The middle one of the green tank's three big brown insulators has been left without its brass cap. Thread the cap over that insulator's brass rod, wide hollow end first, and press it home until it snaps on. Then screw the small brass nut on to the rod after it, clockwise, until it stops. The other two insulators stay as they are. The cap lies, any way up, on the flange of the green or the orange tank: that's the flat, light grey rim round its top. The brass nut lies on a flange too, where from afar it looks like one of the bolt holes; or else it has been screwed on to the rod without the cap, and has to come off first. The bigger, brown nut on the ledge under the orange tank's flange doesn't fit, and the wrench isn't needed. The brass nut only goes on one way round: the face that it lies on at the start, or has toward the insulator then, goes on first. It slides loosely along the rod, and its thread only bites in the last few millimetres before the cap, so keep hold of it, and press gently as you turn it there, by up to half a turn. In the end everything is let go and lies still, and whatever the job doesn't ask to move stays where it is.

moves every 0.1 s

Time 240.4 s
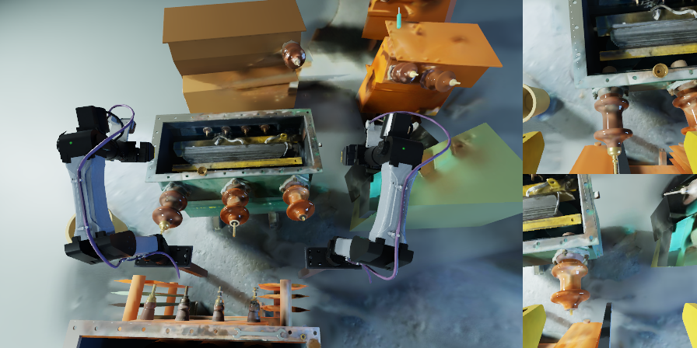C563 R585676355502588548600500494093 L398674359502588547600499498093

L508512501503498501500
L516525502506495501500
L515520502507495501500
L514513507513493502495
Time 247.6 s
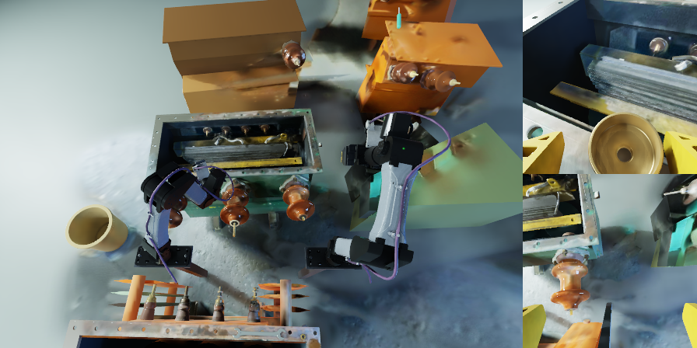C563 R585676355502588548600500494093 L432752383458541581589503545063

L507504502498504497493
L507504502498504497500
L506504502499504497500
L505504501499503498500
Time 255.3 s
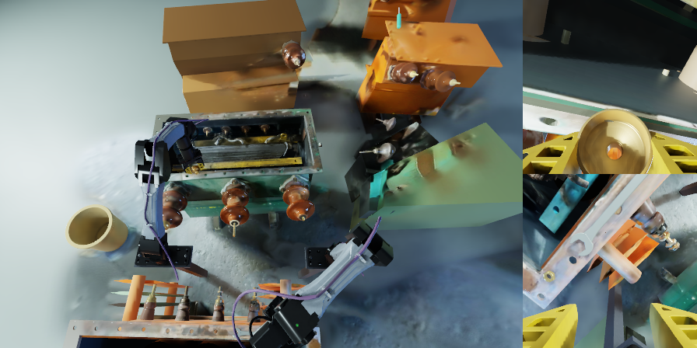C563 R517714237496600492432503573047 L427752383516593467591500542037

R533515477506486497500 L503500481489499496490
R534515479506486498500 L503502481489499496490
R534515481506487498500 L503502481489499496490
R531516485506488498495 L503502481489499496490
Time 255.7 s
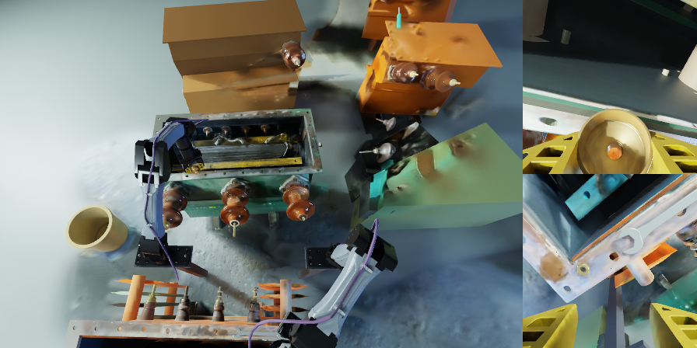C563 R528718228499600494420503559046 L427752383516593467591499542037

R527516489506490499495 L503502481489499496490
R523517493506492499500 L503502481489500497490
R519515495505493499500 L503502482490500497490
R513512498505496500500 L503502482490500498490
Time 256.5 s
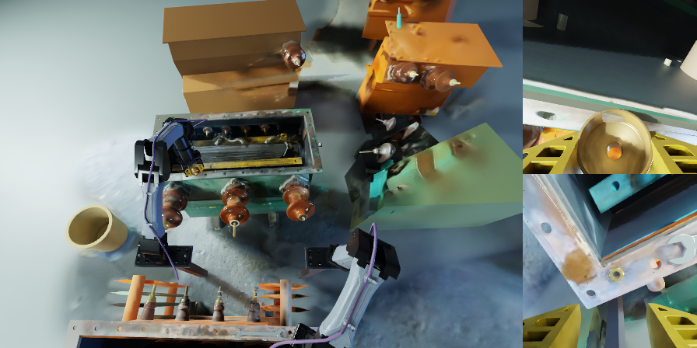C563 R536724223500600496413502549042 L428752380521590462590498544037

R502514503504500500500 L499502492497501501490
R502514504504500500500 L499502492497501502490
R502513503504500500500 L499502492497501502490
R502511504504500500500 L499502492497501502490
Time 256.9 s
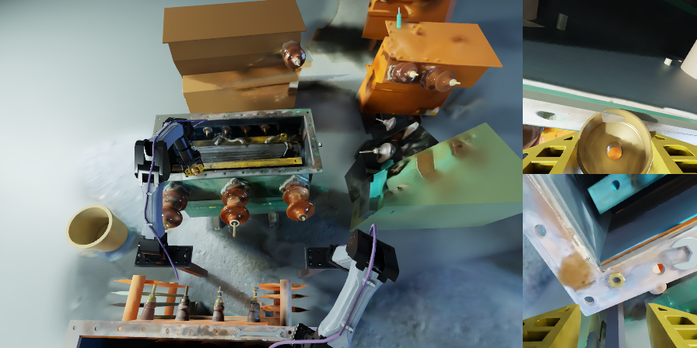C563 R536727223500600496413502549042 L428752380521590462590498544037

R502508504504500500500 L499502492497501502490
R502506505504500500500 L499502492497501502490
R503506505504500500500 L499502493497501502490
R503506505504500500500 L499502493497501502490
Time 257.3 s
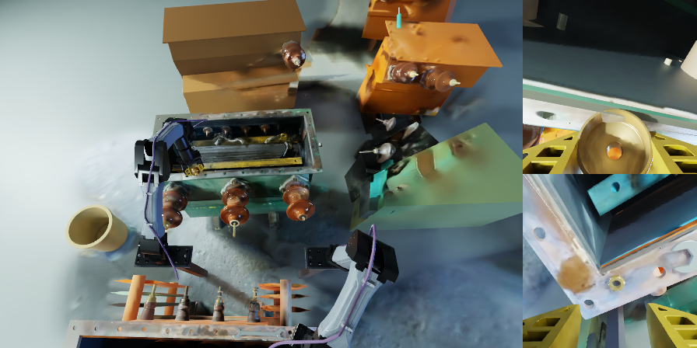C563 R536727223500600496413502549042 L428752380521590462590498544037

R503506506504500500500 L499502493497501502490
R502504505504500500500 L499502493497501502490
R501502504 L499502493497501502490
R501501503 L499502493497501502490
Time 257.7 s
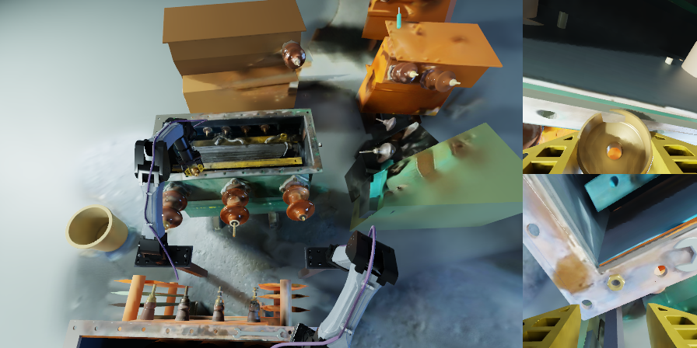C563 R536728223500600498413501549042 L428752380521590461590498544037

R501500502 L499502494
R502499502 L499502494
R502499502 L499502495
R501499502 L499502496
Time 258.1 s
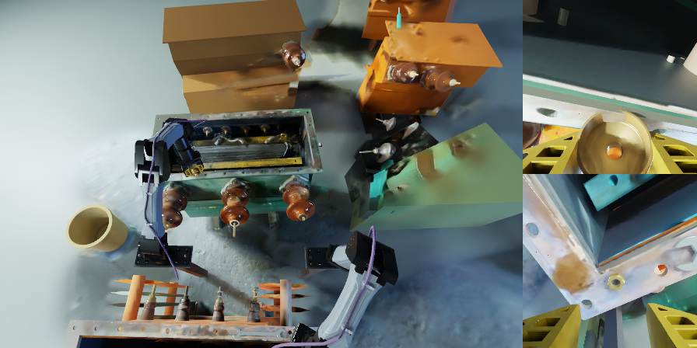C563 R536729224500600499413500549042 L428752379521589460590499544037

R501499502 L499502496
L499502497
L499502498
L499502498
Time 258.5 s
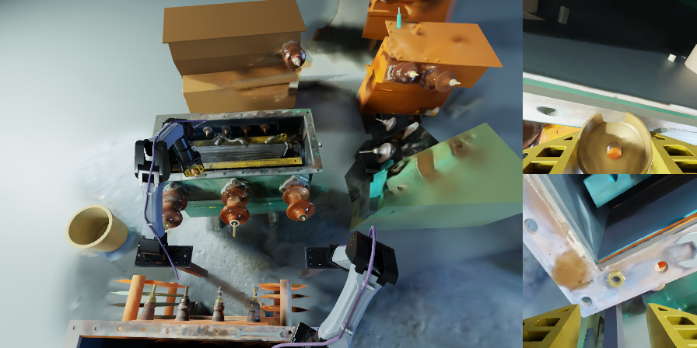C563 R537729224500600500413500549042 L428752379521589460590499544037

L499502498
L499502498
L500502499
L500502499
L500502499
L500502499
L500502499
L500502499
L500502499
hold
L500501500500500500514
L500501500500500500511
L500499502501500500528
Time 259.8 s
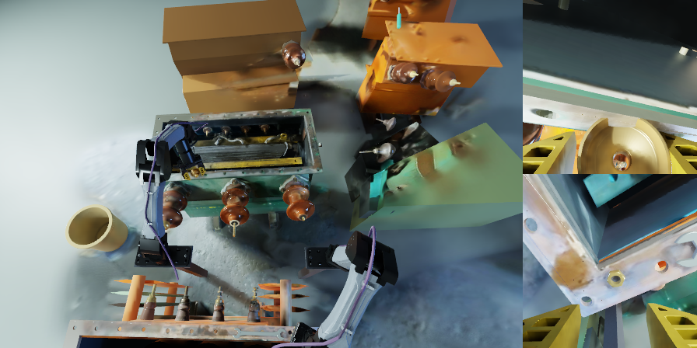C563 R537729224500600500413500549042 L428754376521586454590502544052

L499493511506500500520
L499494513507500500510
L499494514507500500500
L499494514507500500500
L499494514507500500500
L497484519507500500500
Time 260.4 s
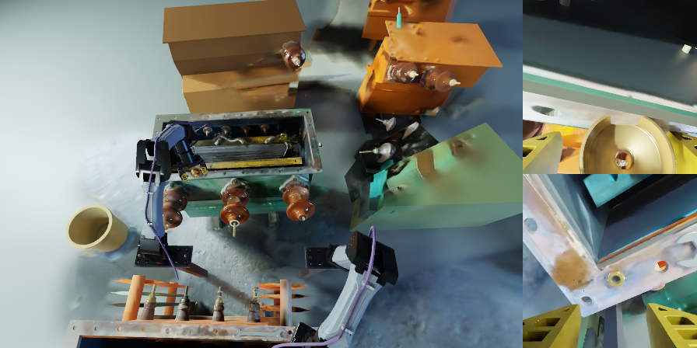C563 R537729224500600500413500549042 L428754376520586454590502544067

L495473523507500500500
L494466521510500502506
L493466508509500504506
L496474494512499507500
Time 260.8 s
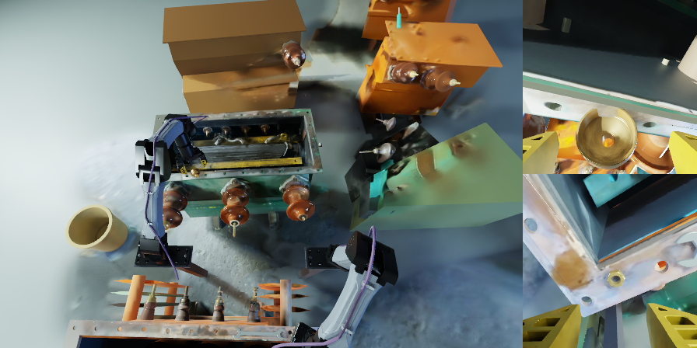C563 R537729224500600500413500549042 L427749381518591462590500543072

L498474492519499509500
L503476498526499511500
L506481509532499511500
L505487514534498511500
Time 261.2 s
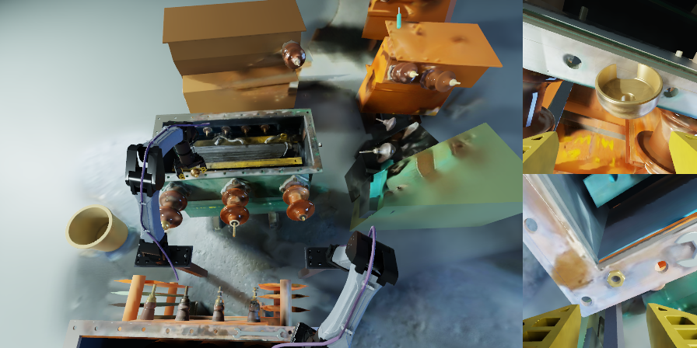C563 R537728224500600500413500549042 L428744373507597475592504540072

L503490514534496511500
L503489517535496511500
L504487519536496510500
L504484520537496510500
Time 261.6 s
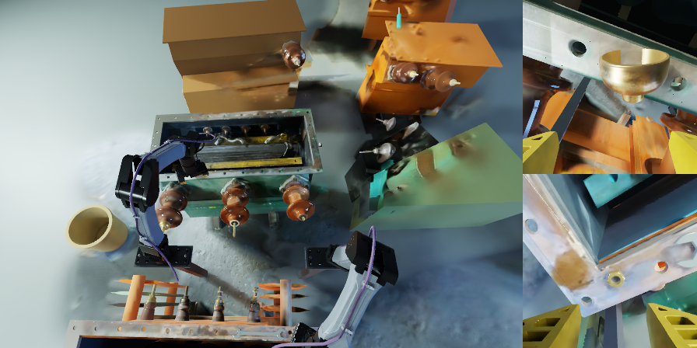C563 R537728224500600500413500549042 L429745369496600495592506539072

L504483520537496509500
L504482520537496509500
L504481520537496509500
L505480520538496509500
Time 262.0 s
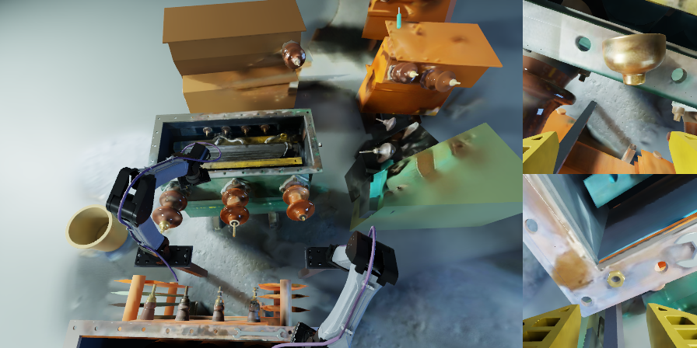C563 R537728224500600500413500549042 L430746365483596522592508538072

L505479520537495508500
L504477522531495504500
L503476523530495503500
L503476521530495502500
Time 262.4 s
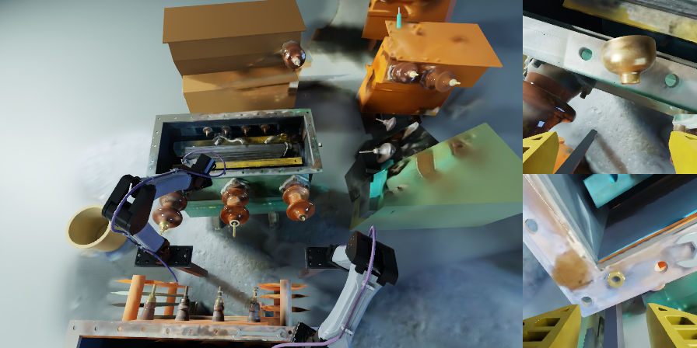C563 R537728224500600500413500549042 L430746365474588540592509539072

L504477515528496502500
L505477515527496502500
L505475517527496501500
L504476517523495499500
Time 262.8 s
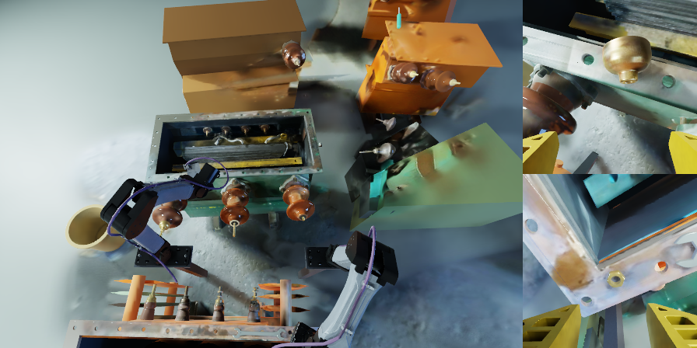C563 R537728224500600500413500549042 L431746364470580551592510538072

L503477517519495497500
L503477518516495495500
L503479516514496495500
L503481514513497495500
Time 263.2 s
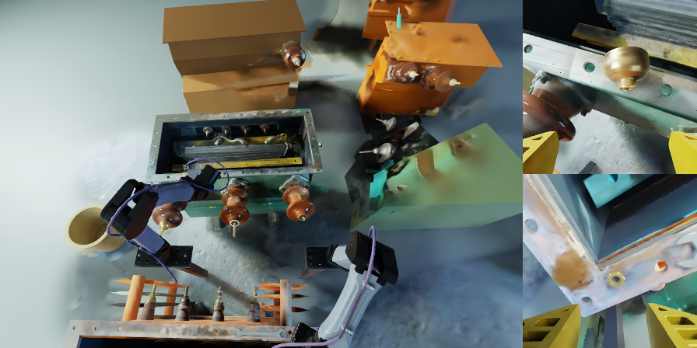C563 R537728224500600500413500549042 L431745365467576556591510540072

L504481513512497495500
L503484511510498495500
L503490508507499496500
L502496505504499498500
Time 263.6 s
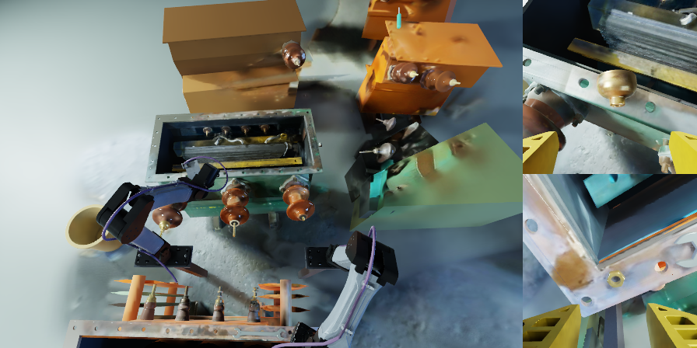C563 R536728224500600500413500549042 L432740368470572563591501542072

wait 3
L500502499
L499502499
L500502499
L500502499
L500502499
L500502499
L500502499
R498504497498506501500 L500504506500501499500
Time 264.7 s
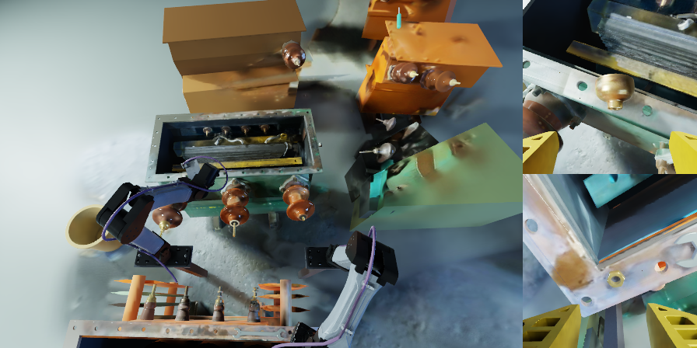C563 R536728224500600500413500549042 L432740368470571564590500543072

R496508495497511501500 L501506512501501498500
R496514495497517501500 L499509516
R498520498498522500500 L498511517
R500525502500524499495 L497510517
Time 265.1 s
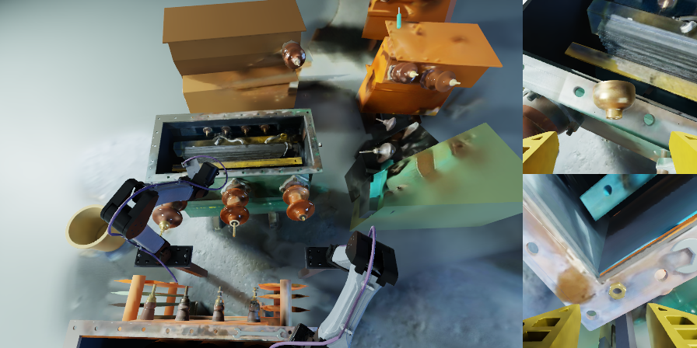C563 R535729222498600496419500559042 L431742371469570564590500544072

R501527506501525498495 L499510518500502498500
R501526506502522498500 L500510518500502498500
R502525507503519498500 L500510519500502498500
R502522507503514498500 L501508520500503497500
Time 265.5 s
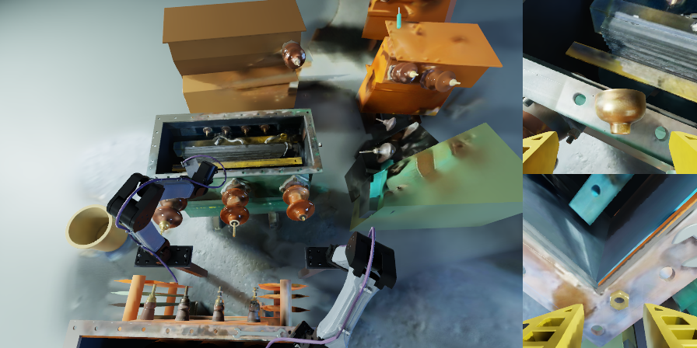C563 R536734222498600496433501575038 L428747374467571563589502545072

R502521508503509498500 L502506521501503497500
R502518507503506498500 L504502518502503497500
R502517507503504498500 L505502516501503497495
R502517507503503498500 L505503515501503497495
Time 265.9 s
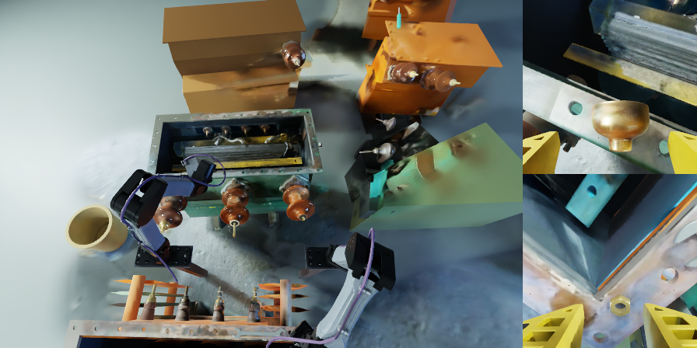C563 R536735222497600496437501577038 L428749376467570563589502545071

R503516508503502498500 L504502514501503497500
R503517509504502498500 L503504514501503497500
R503517508504502498500 L503503514501503497500
R503518509504502498495 L503506512500502498500
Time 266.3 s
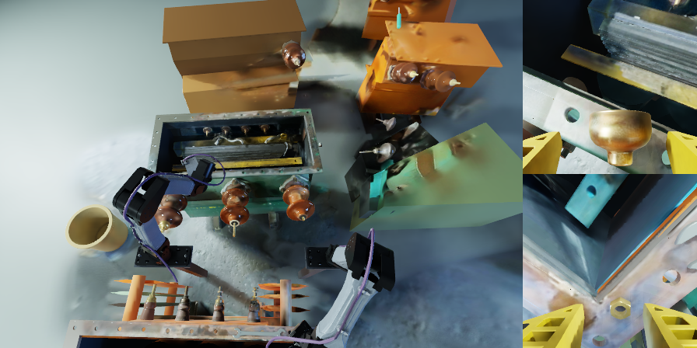C563 R536736222497600496437501578036 L427751378467570563589501545068

R503518509504502497495 L502507510499502498500
R503517510504502497500 L503505510499503498500
R503515509504502498500 L503501511500503498493
R503514509503502498500 L504499510500503498493
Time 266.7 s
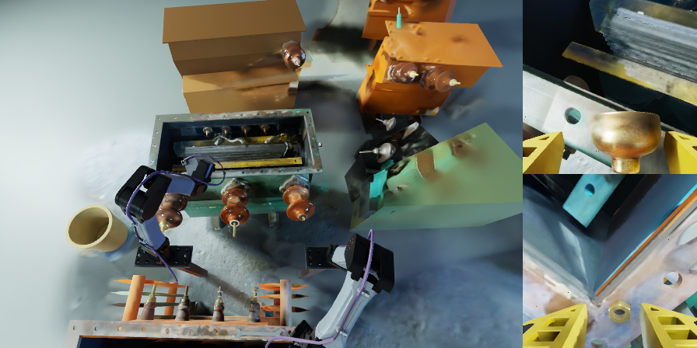C563 R536737223498600497437501578033 L426752378466571562589503545063

R503514509503502498500 L505499510500502497493
R503514509503502498500 L505499510500502497500
R503511507503502498500 L505499509500502497500
R502509505502501498500 L504500506
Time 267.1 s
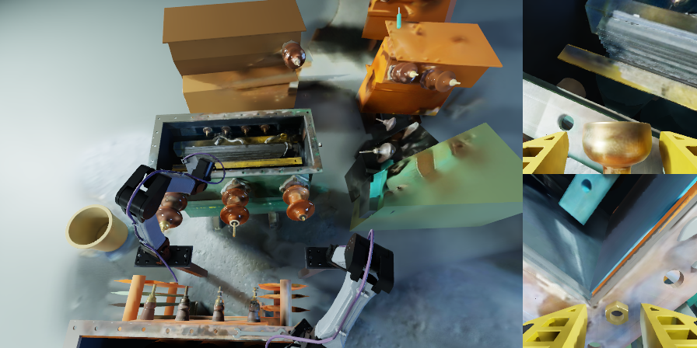C563 R536738223498600498438501578033 L427752380467571562589501545058

R502509505503501498500 L503501503
R502509505502501499500 L502500502
R501509505503501499493 L501500502501501500493
R502509505503501499493 L500499501501500500493
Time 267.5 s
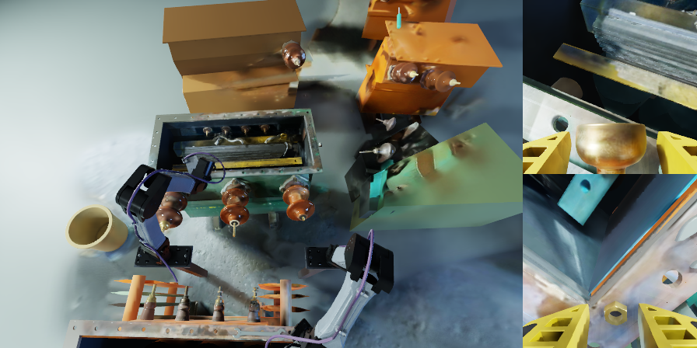C563 R536738224498600498438500579028 L428752380469572562590501543054

R502509505502501498493
R503508504
R504508504502500498500
R504508504502500498500
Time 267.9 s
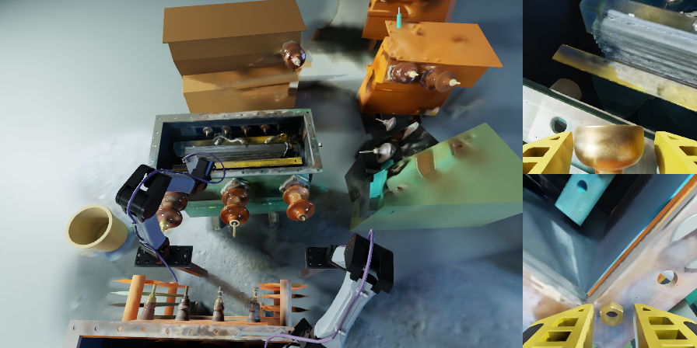C563 R535738224498600498439500579023 L428752380470572563590500543052

R504508504502500498500
R504508504502500498500
R504508504502500498493 L499500499500500500493
R504508504502500498493 L499500499500500500493
R505508503502500498488 L499500499500500500486
R506508502502499497490 L499500499500500500486
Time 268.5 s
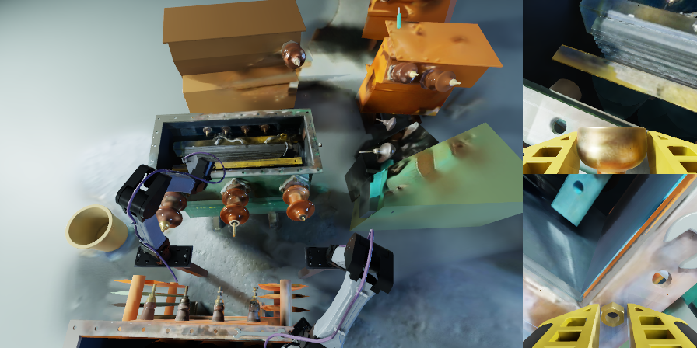C563 R535738225497600499439499579015 L428752381470572563590500543039

R506508502501499497491 L499500499500500500486
R506508502501499497495 L500500499500500500486
R506508502501499497495 L500500499500500500493
R506508502501499497495 L500500499500500500493
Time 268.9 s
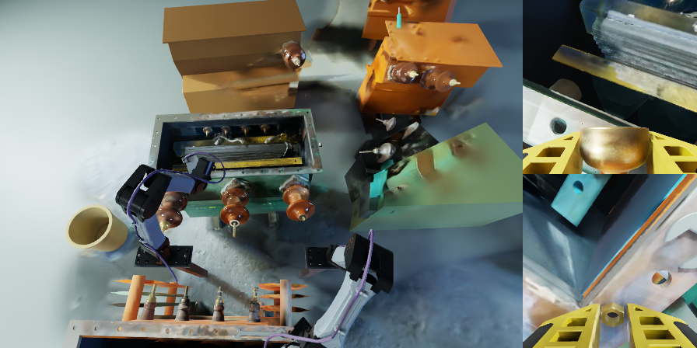C563 R535738225497600499439499579014 L428752381470572563590500543037

R507508502501499497490 L500500499500500500493
R506508502501499497490
R507508502501499497490
R506508502501499497490
R507508502501499497490
R507508502501499497490
R507508502501499497490
R506508502501499497490
R506508502501499497490
R506508502501499497490
R507508502501499497490
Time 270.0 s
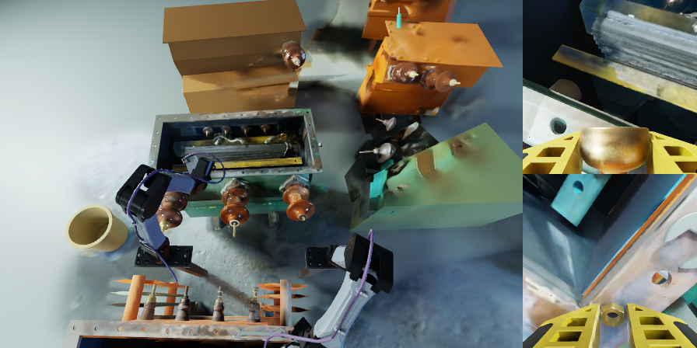C563 R535738225497600499439499579014 L428752381470571563590500543037

R507508502501499497490
R506508502501499497490
R506496502501499497490 L499489499
R506485502501499497490 L500479499
R501478511505497498490 L504470490498501499490
R496471520509494499490 L509464483498502497490
R488475528512492500490 L516474473497503495490
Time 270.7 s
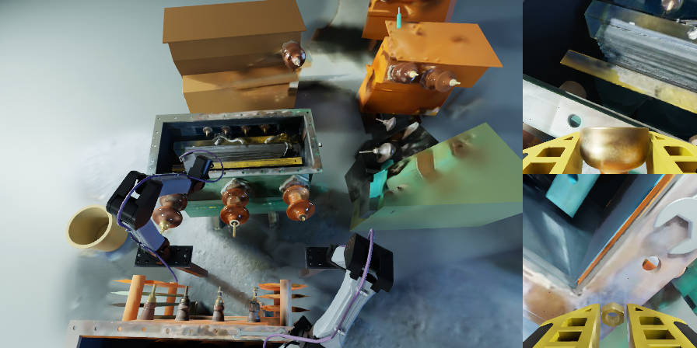C563 R535736227500600504438497579014 L428744378471571564590499543037

R484482534514490502490 L522489463495504493490
R483489538516488503490 L521503457492504493490
R482493538517487503490 L519508454491503493490
R481495540518486503490 L519505456492503492490
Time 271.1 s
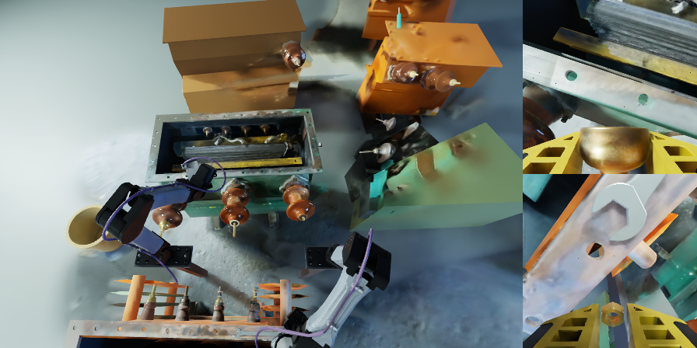C563 R530735236498599515433488573014 L434743366479576561593495538037

R482497540518487503490 L520502459494502491490
R482498542519486503490 L520502459494502491490
R483499545521486503490 L520503458494502491490
R484499544521486502490 L519504458493502492490
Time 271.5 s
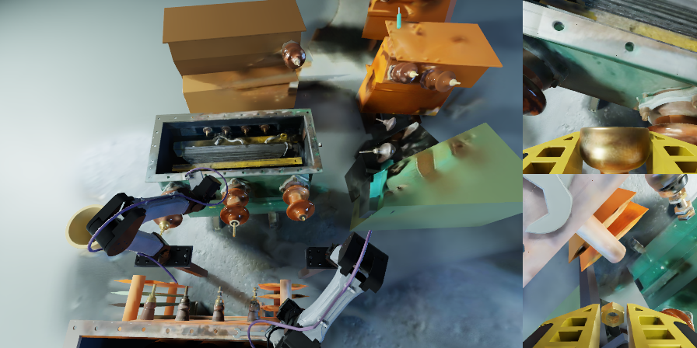C563 R525736245494596526428478566014 L440744355487579560594490534037

R483498545521486502490 L518503457493502492490
R483497545521486502490 L518503457493501492490
R483497543520487502490 L516503458493501492490
R481497541520486502490 L516504457493501492490
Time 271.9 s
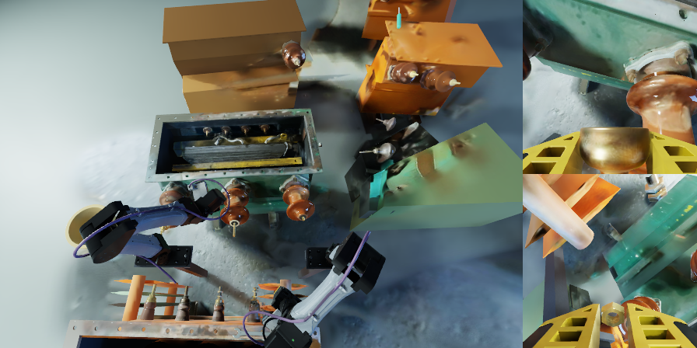C563 R521738258491590542423467554014 L448745341499583556594482528037

R479498540520486503490 L515504456493500493490
R478497538519486504490 L514504457493500493490
R477497538519486504490 L514504458493500493490
R476496537519485504490 L513504458493500493490
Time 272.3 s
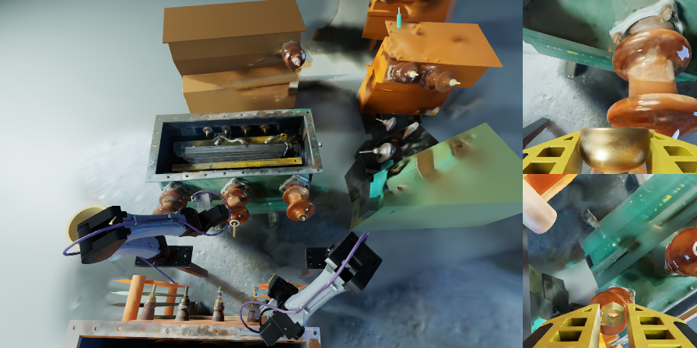C563 R516740269486583554419459541014 L455746329509585552594475524037

R476496535519486504490 L512504459493500494490
R475496535520486504490 L513504458493500494490
R474496535520486504490 L513504458493499494490
R474495534519486504490 L512504460493499495490
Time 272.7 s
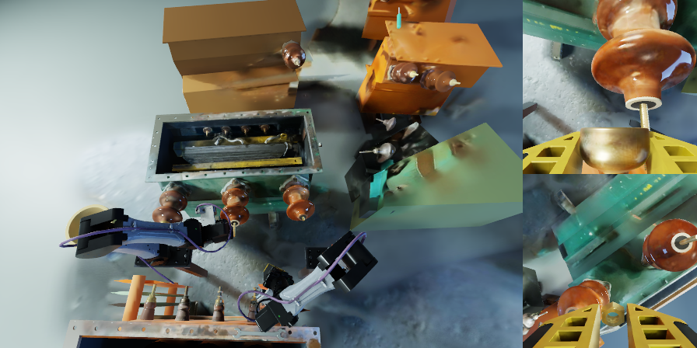C563 R511742280480574565416453527014 L462746316519586547593468520037

R474494535520486504490 L511504460493499495490
R472494534520485504490 L511505461493499496490
R473493533520486504490 L511505462493500496490
R473492530519486504490 L513506475494499497490
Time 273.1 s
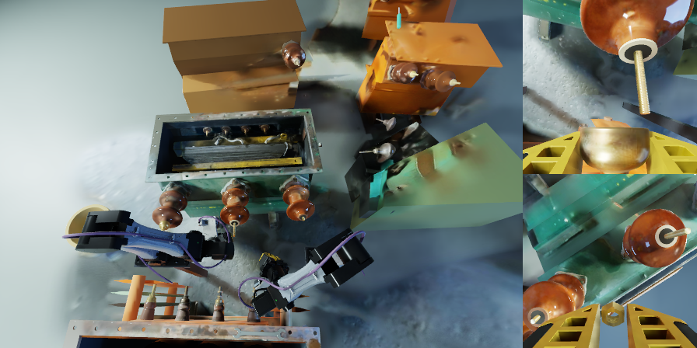C563 R507744290474565571415450514014 L465748304526587542591464519037

R474491526518487505490 L514505487496498497490
R475490522517488505490 L516504494497498498490
R477489518515490505490 L519501495497499496490
R478487513513492505490 L520498495497500496490
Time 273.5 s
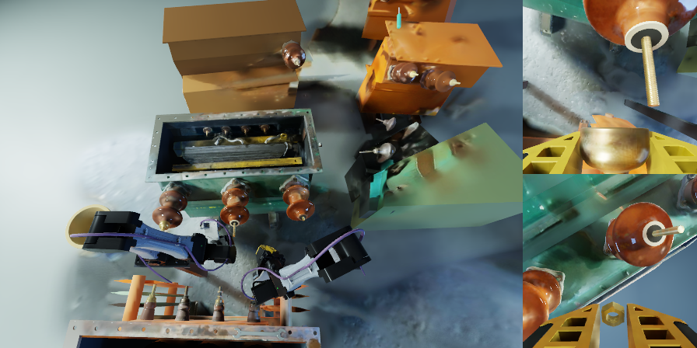C563 R503746298466556575414449499014 L466751302525588540591465521037

R481487511511494505490 L520498498498500496490
R484487510511495504490 L518498500498500497490
R487488510510496504490 L517499502
R488489510510496503490 L516499504
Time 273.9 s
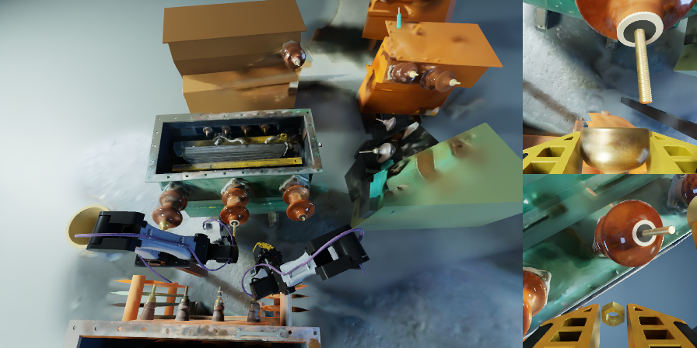C563 R500746300461552576415448492014 L469752302526588539591463522037

R489489511510497504490 L516499505
R489489510510497504490 L516498504
R491488507508498504490 L514497502
R492487504507499504490 L513496501
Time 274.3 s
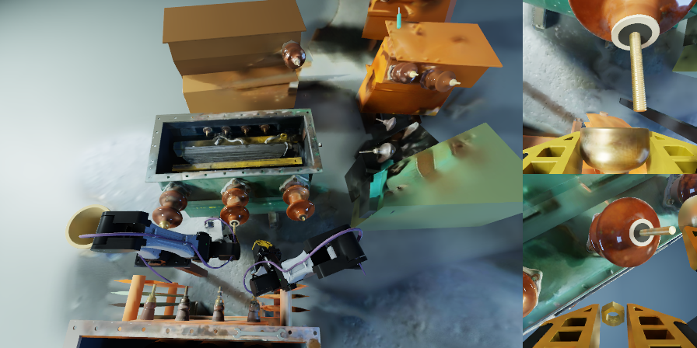C563 R499746302459549577415448488014 L470753303526588539590463522037

R493486503506500503490 L511496500
R495487503506500503490 L510496500
R496488504506501503490 L510496500
R496489503505501503490 L509496500
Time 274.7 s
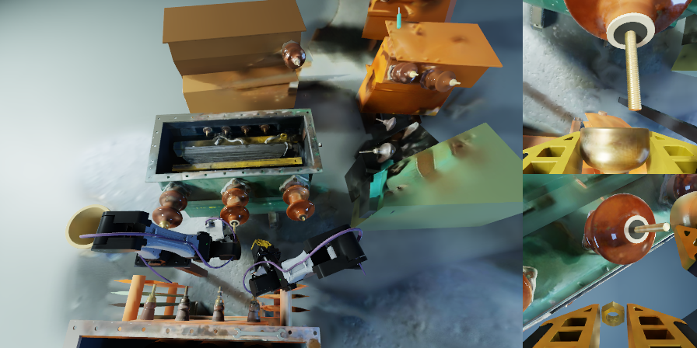C563 R498745303458546578416448486014 L472752303527588539590462522037

R497491502503501502490 L507497500
R497494501 L503499500
R497495500
R497496499
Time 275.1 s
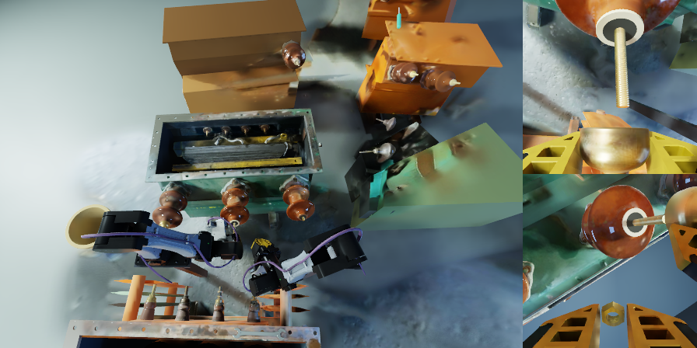C563 R498744304459544580416448485014 L473752303528588538590462521037

R497497498
R497497498
R497498498
R498498499
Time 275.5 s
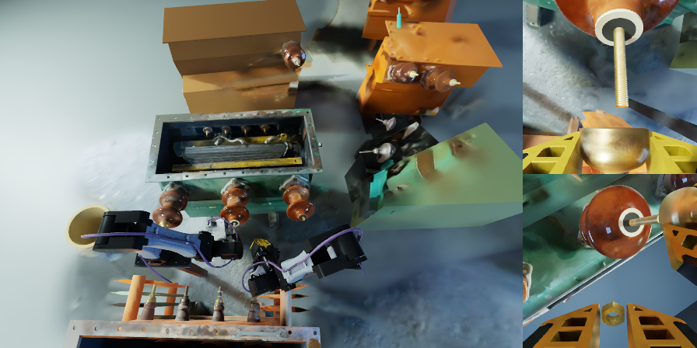C563 R497743303458543580417447485014 L473752303528588538590462521037

hold
hold
hold
hold
